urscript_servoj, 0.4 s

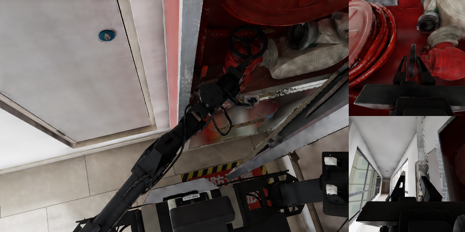R joints 85 48 -33 -70 -11 -12, 39 -195 447, 23 57 79, 92 -39 0, 31. L joints -55 156 -134 -33 -1 89, 392 -258 167, 54 -82 18, 11 -15 -98, 22. Camera 51 46 862, 31 -7 -95, -23 -97 0
servoj([1.4802, 0.8382, -0.5740, -1.2135, -0.1878, -0.2066]) # right
rq_move(176) # right
servoj([-0.9634, 2.7210, -2.3389, -0.5844, -0.0123, 1.5562]) # left
rq_move(200) # left

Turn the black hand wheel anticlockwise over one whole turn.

rq_move(173) # right
servoj([-0.9873, 2.6752, -2.2416, -0.6293, 0.0218, 1.5557]) # left
rq_move(241) # left
